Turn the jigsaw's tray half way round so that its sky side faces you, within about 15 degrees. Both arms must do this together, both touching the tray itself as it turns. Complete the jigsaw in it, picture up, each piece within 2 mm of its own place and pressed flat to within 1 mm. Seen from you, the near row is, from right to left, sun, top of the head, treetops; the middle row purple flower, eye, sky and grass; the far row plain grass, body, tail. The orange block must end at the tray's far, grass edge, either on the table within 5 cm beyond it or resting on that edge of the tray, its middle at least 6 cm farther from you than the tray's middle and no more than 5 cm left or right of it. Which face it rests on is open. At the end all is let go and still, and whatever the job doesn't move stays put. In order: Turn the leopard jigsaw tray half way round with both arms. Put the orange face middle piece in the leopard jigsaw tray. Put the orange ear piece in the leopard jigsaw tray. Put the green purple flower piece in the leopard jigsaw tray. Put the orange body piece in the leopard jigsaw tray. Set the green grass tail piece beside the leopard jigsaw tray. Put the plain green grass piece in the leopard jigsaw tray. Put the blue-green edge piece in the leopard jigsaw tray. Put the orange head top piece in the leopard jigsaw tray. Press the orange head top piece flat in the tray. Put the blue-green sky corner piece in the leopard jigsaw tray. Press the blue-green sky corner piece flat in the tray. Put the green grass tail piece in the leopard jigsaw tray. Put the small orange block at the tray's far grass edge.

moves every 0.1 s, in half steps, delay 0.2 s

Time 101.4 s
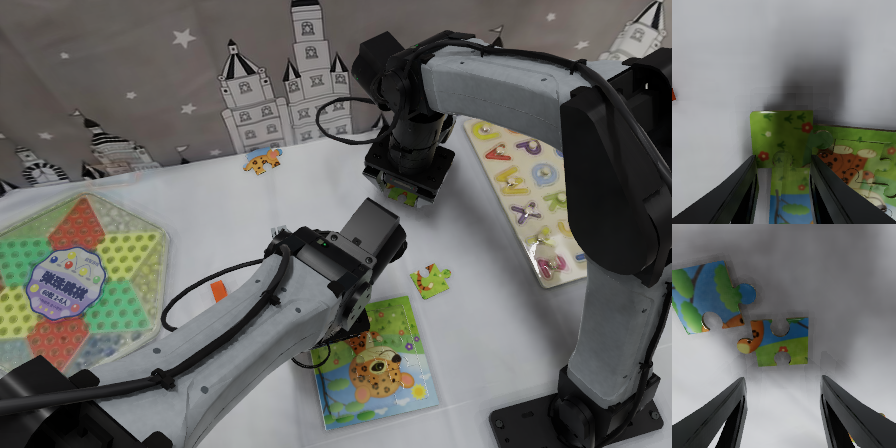C564 R523665346500600499589499455054 L492663298491599515597506522038

L567480513505628489490
L567480513505630489490
L570480516505630487490
L574478518505630487490
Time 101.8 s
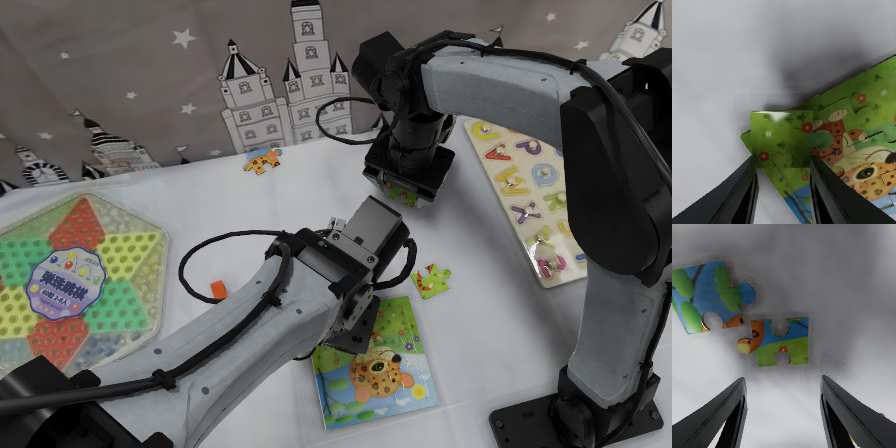C564 R523665346500600499589499455054 L497663297501599513594504465038

L573488520505626485490
L570496518503622484490
L561506513503600484490
L553508512505578485490
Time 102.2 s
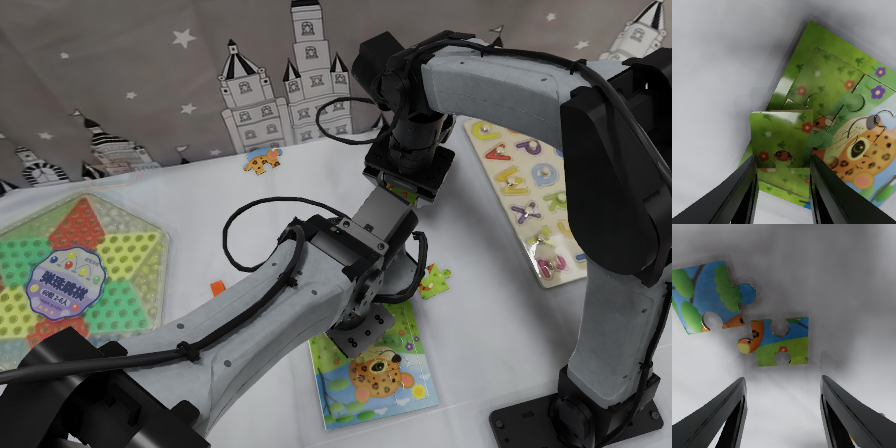C564 R523665346500600499589499455054 L504664298508599507559501419038

L547500510506550483490
L545492510508532483490
L539490509505520485490
L535488508503514486490
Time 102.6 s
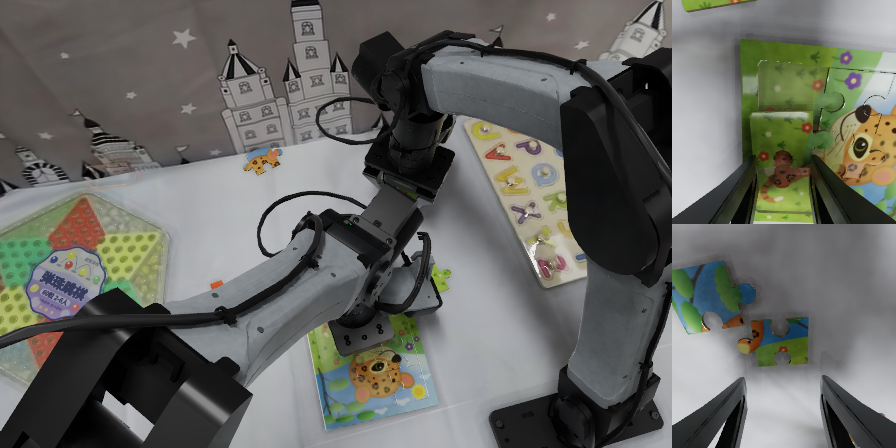C564 R523665346500600499589499455054 L507668298511599502529499404038

L531488507503510486490
L530488505501508486490
L530488505501506486490
L525488506503506488490
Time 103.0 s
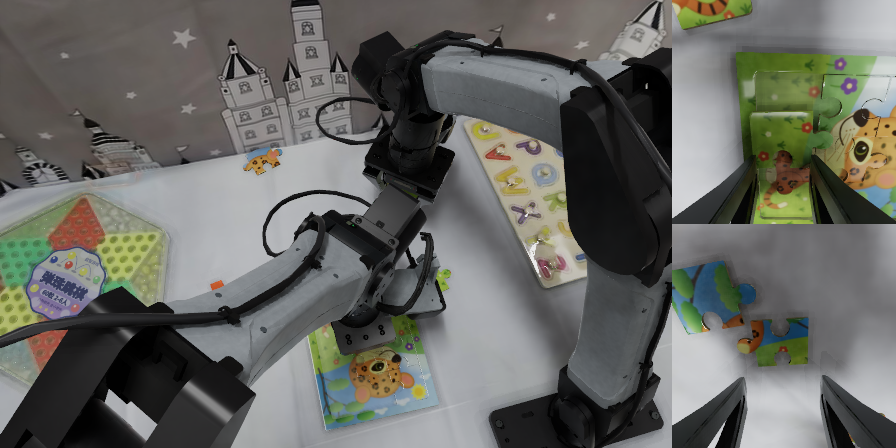C564 R523665346500600499589499455054 L508668299512599502525499403038

L521488507502504492490
L513490507
L507494506
L500498502
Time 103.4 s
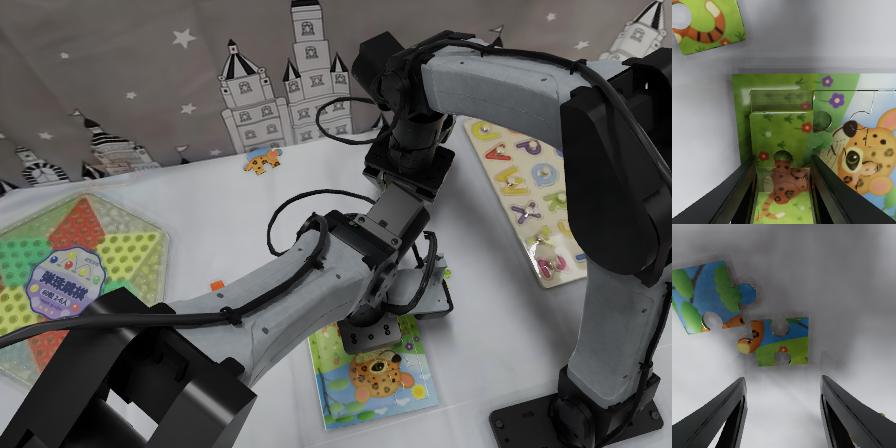C564 R523665346500600499589499455054 L511667299517599502522498402038

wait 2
L500502500
L504504499
L506506499500502502490
L508506500
L510504502
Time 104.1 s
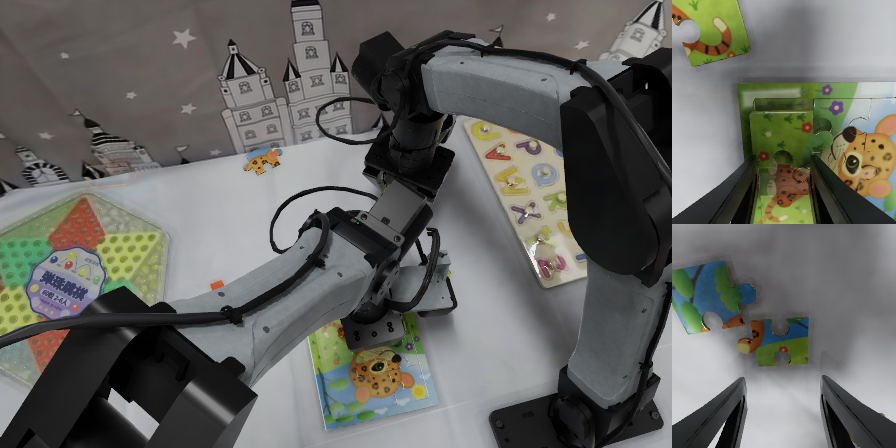C564 R523665346500600499589499455054 L512667299518598502521498402038

L507502504502502500490
L505502503
L503500503
L503500503
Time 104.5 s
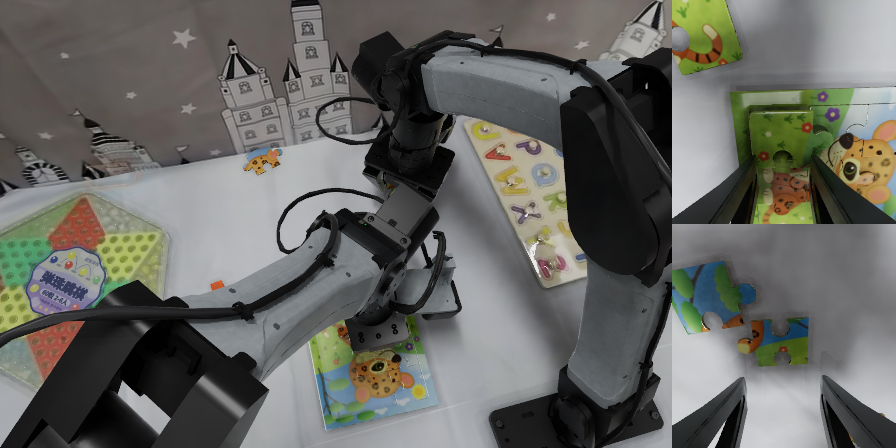C564 R523665346500600499589499455054 L513667299518598501520498402038

hold
hold
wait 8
L493500505
L490500508
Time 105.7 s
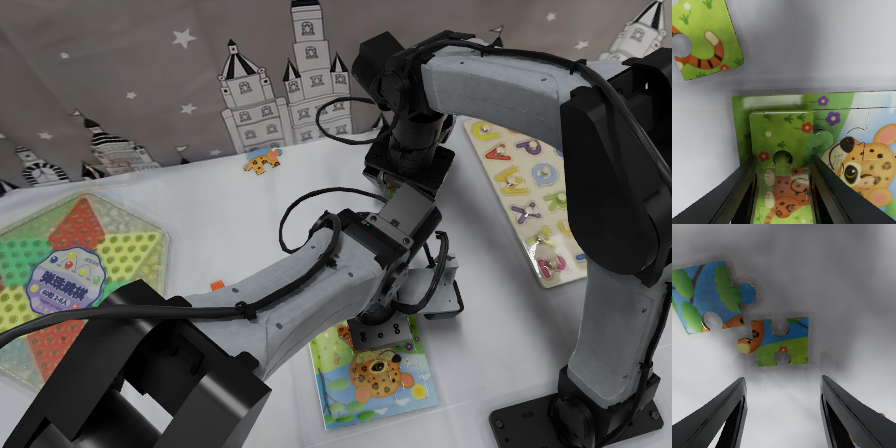C564 R523665346500600499589499455054 L514667299518598502519498402038

L490500508
L498500502
L501500496
L503500497
hold
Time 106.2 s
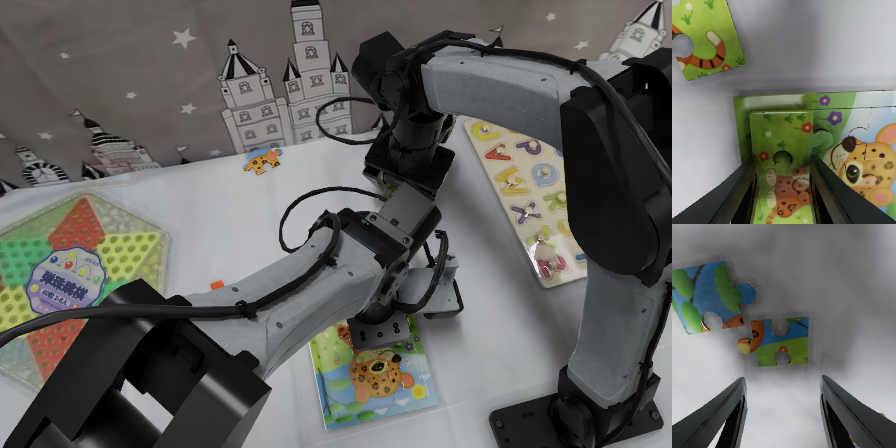C564 R523665346500600499589499455054 L514667299518598502519499402038

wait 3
L497500497500498498490
L493500494500496498490
L495502497
L497502497
L497500497
L497500495
L495500497
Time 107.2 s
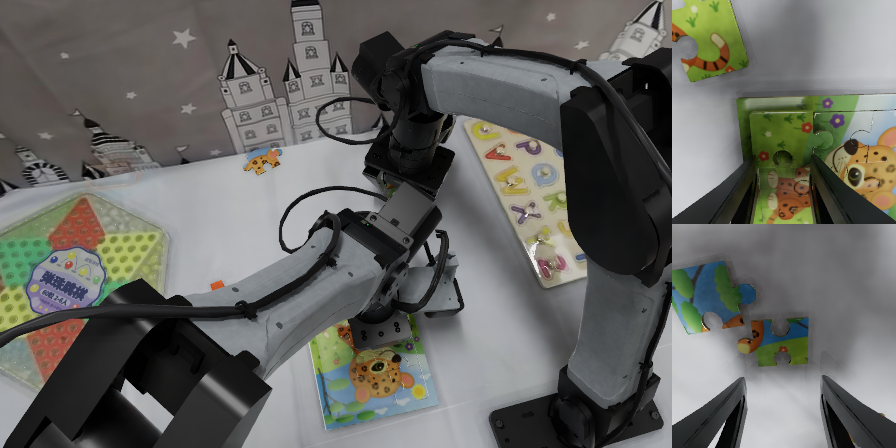C564 R523665346500600499589499455054 L514668300518598503520499402038

L495500497
L495500497
L497500495
L497502495
L497502495
L497500495
L499500496
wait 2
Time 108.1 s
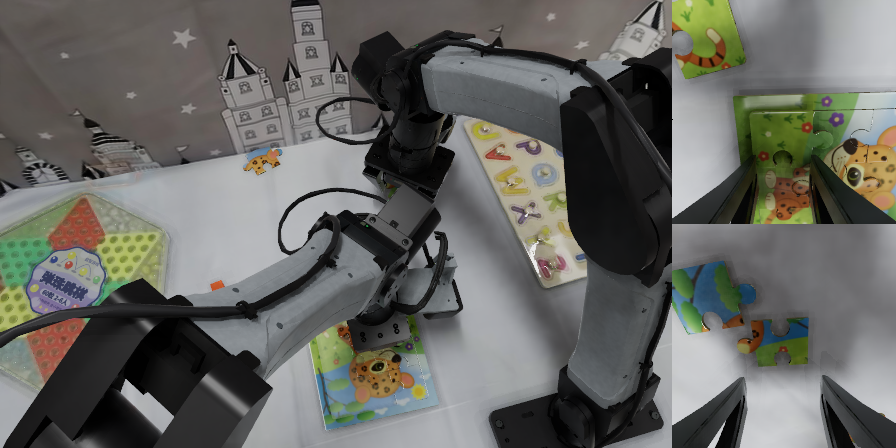C564 R523665346500600499589499455054 L514668299518598502520499402038

L502496500
L502496502
L502496500
hold
hold
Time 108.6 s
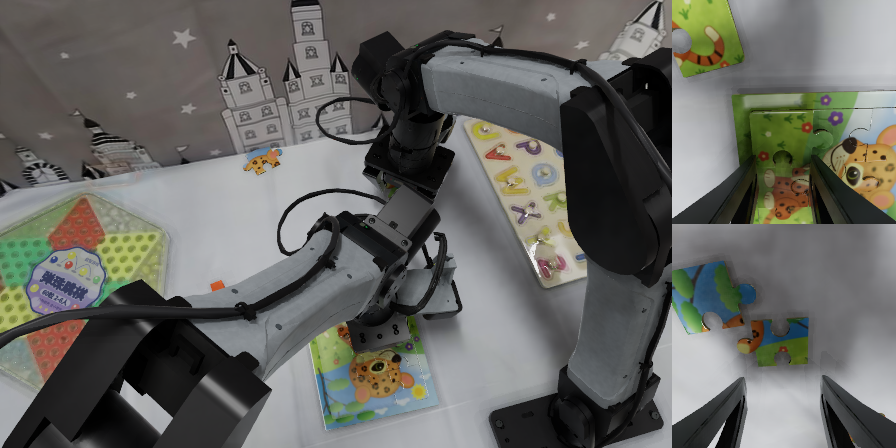C564 R523665346500600499589499455054 L513668299518598502520499402038

hold
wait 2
L500500500500500500514
L500500500500500500514
L500500500500500498510
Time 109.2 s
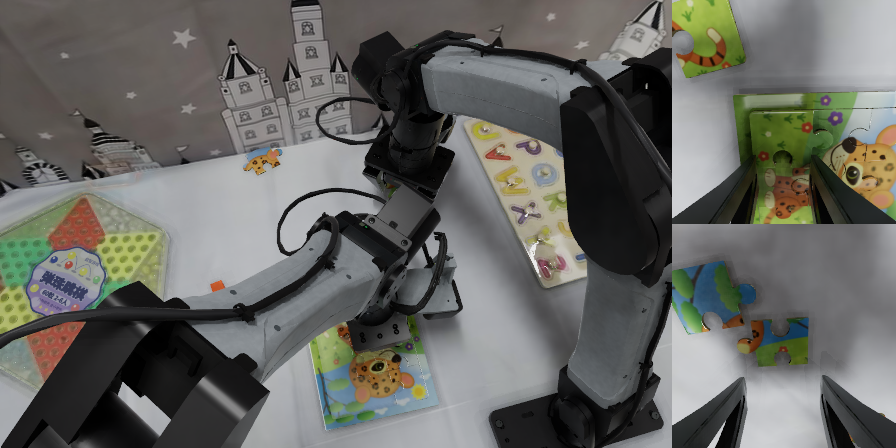C564 R523665346500600499589499455054 L513668299518598503520499402038

hold
hold
hold
hold
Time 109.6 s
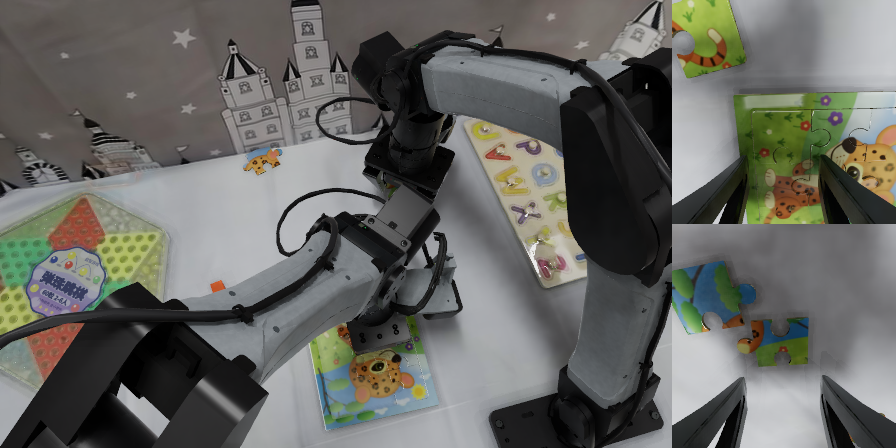C564 R523665346500600499589499455054 L514668299518598503520499402050

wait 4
R500510502 L500480500
R501520504500502500500 L500462500
R503526507 L494454509
R505530505500504498500 L490452518500498500500
R508524502 L465468548500494498500
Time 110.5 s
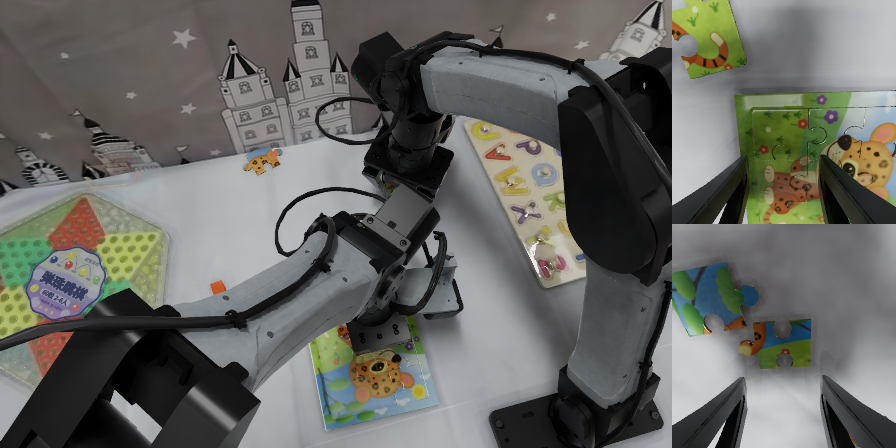C564 R522666347500600499589500455054 L514665299519598504520500402050

R507518497 L441484571498490498500
R509518496 L421492599499486494500
R509520496 L416500612499488494500
R510520494 L415508616498490491505
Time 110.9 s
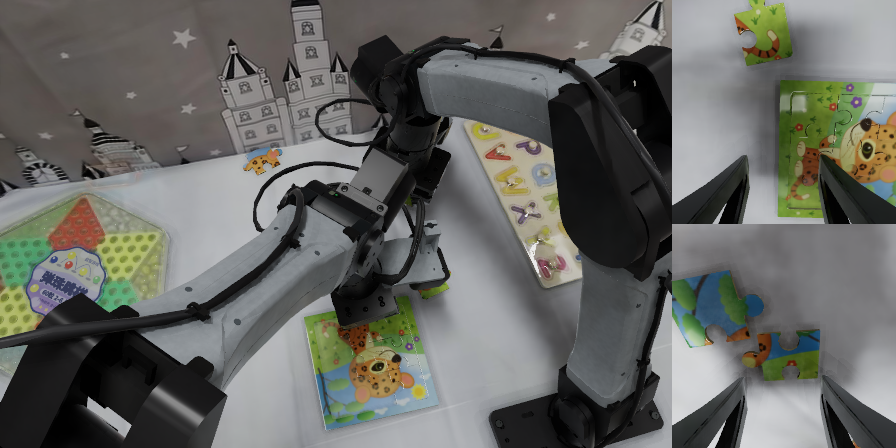C564 R522668348499600500589501455054 L508660308522597507527501404050

R510518492 L415510614498492491505
R512516492 L415508614498492489500
R510514492 L417508615500492490500
R510512492 L418510613498492489500
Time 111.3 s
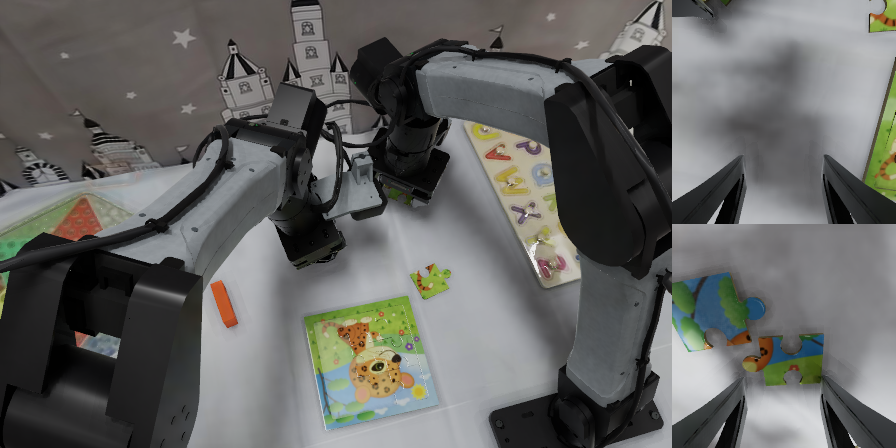C564 R522669348499600500589501455054 L493659328525596512538501408054

R510512492 L416512610498492489500
R510510494 L419522605496492489500
R507506497 L421532599496492489500
R504502501 L444544569494494490500
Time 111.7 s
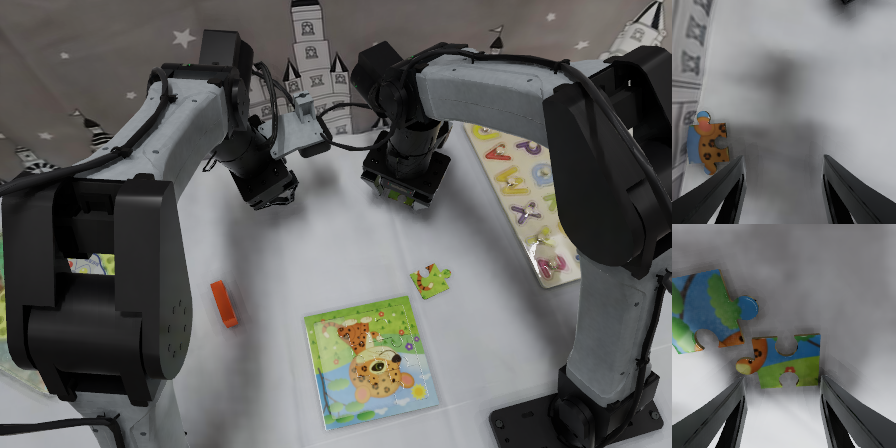C564 R522670347500600500589500454054 L478659350529594518546503411054

L464550543492496492500
R504502501 L487540513491500494500
R504502501 L497528503493502494500
R504502501 L504518499493504496500
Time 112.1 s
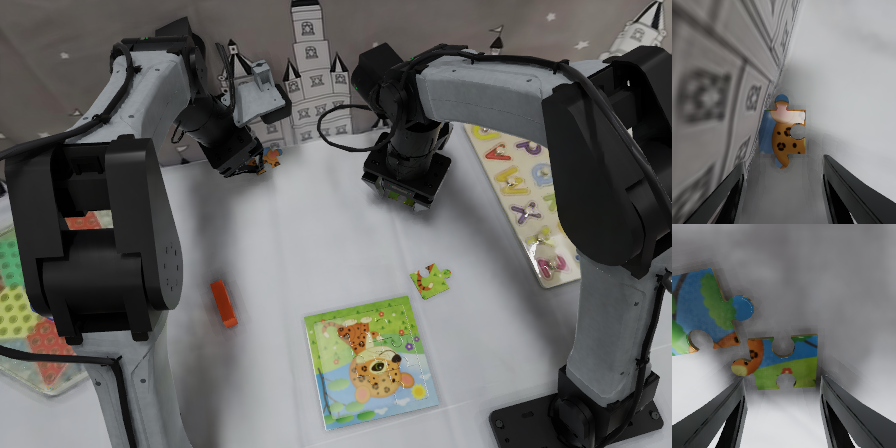C564 R523671347500600499589499454054 L467663362531593521552502414054

R504502501 L502516498495504497500
R504502501 L500518498495502497500
R504502501 L501522496493502496500
R504502501 L498520498494502499500
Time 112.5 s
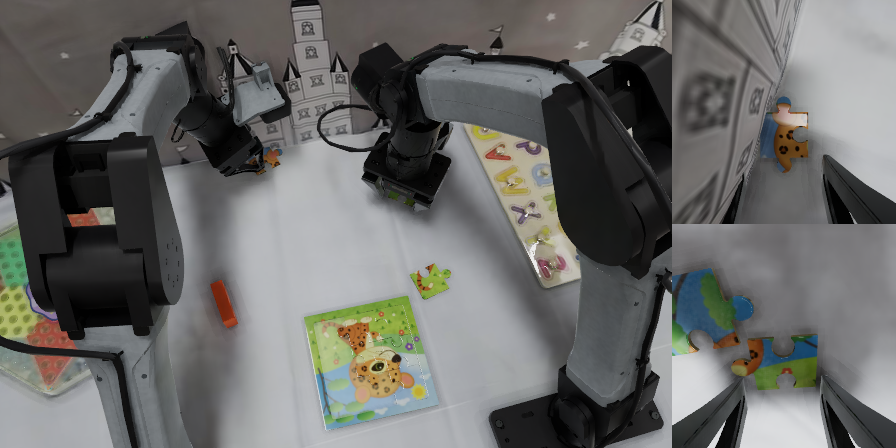C564 R523671347500600499589499454054 L468663363532592520551501414054

R504502501 L498512498
R504502501 L498504500
R504502501 L498496502
R504502501 L498496502
